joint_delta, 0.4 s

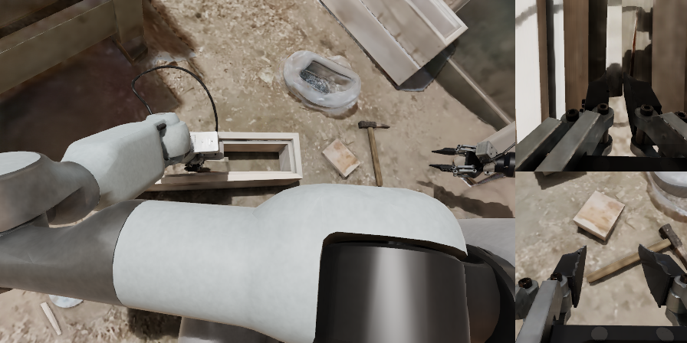R joints -42 33 -2 63 19 15 -69, 417 -346 233, 15 70 -70, 98 -21 0, 45. L joints 60 -27 18 -89 -4 9 24, 298 312 97, 25 -31 -92, -95 -24 -18, 13. Camera -17 368 991, 32 -22 -92, 14 -95 28

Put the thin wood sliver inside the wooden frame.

R500500500500500500500501 L474398497612561477519487
